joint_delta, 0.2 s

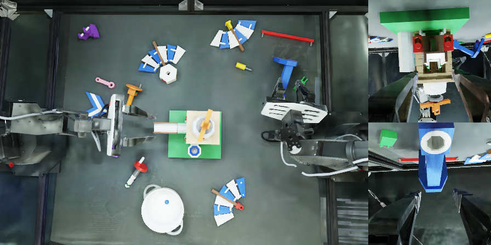R joints 3 -1 58 -62 70 -33, 173 -278 87, 84 -12 -52, 15 99 1, 40. L joints 15 -7 64 27 -30 163, 42 92 102, -1 -87 -49, 100 -2 1, 43. Camera 2 -4 694, 9 2 -100, 1 -100 -2

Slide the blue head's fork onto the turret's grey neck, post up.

R501504499507500501501 L500500500500500500501
